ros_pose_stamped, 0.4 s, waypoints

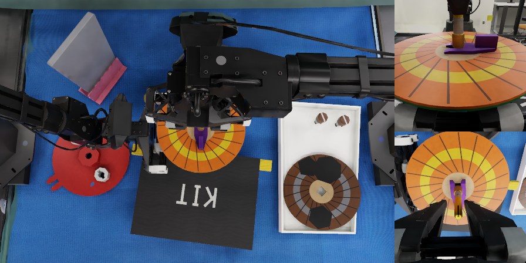R 1 2 227, -1 1 -100, -4 -100 -1, 23. L -1 3 137, 1 -100 1, -100 -1 1, 7. Camera -141 -7 792, 21 2 -98, 1 -100 -2
right_pose: {position: {x: 0.0007, y: 0.0016, z: 0.2265}, orientation: {x: -1.000, y: 0.018, z: 0.005, w: 0.004}}
right_gripper: {position: 0.0228}
left_pose: {position: {x: -0.0010, y: 0.0029, z: 0.1368}, orientation: {x: 0.503, y: -0.493, z: 0.501, w: 0.504}}
left_gripper: {position: 0.0070}

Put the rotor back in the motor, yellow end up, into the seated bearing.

right_pose: {position: {x: 0.0003, y: -0.0017, z: 0.2222}, orientation: {x: -1.000, y: 0.018, z: 0.007, w: 0.006}}
right_gripper: {position: 0.0239}
left_gripper: {position: 0.0000}
